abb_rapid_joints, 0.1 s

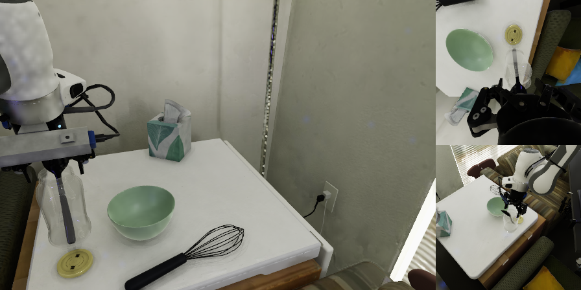R joints -3 23 19 -131 23 165 -66, 560 174 165, 17 26 -95, -84 55 0, 88. Camera 328 -347 492, 75 48 -45, 55 -83 4
MoveAbsJ [-3.2,22.7,19.3,-130.8,23.5,165.2,-65.9], vmax, fine, tool0;
g_MoveTo 87.9;

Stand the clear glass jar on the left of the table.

MoveAbsJ [-3.2,22.7,19.3,-130.8,23.5,165.3,-65.9], vmax, fine, tool0;
g_MoveTo 83.9;
